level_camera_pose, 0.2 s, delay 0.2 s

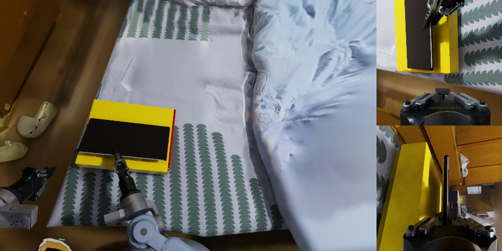R -178 758 205, -41 21 89, 1 -97 24, 12. L -335 688 124, 7 82 57, -10 57 -81, 0. Camera 873, 10 92 38, 99 -11 0
R456690301459521589501403524012 L416672281507582557490557419000

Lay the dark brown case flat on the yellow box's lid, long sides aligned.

R455690301458535584502408540030
